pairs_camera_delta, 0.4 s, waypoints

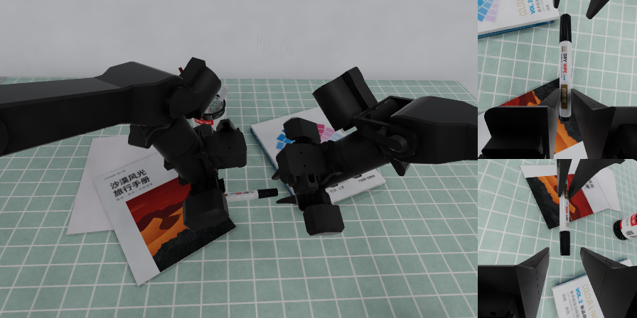R 73 51 515, -60 39 70, -13 -91 39, 40. L -35 63 520, 35 59 73, 17 72 -67, 12. Camera 543, 4 -68 -73

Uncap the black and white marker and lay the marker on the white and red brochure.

R: position x=-12 y=+7 z=+14 rotation rx=+0.0 ry=+0.0 rz=+0.0 grip=-5 | L: position x=+0 y=+0 z=+0 grip=-12
